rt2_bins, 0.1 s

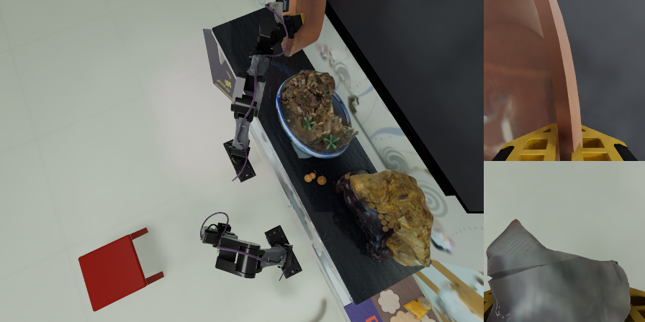R -243 -53 -138, -22 15 -96, 59 80 0, 61. L 428 578 327, 98 17 14, 5 -80 60, 4. Camera -92 4 1055, 9 20 -98, 91 -42 0

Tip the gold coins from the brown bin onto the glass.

0 128 128 128 128 128 128 95 126 129 130 126 123 128 255
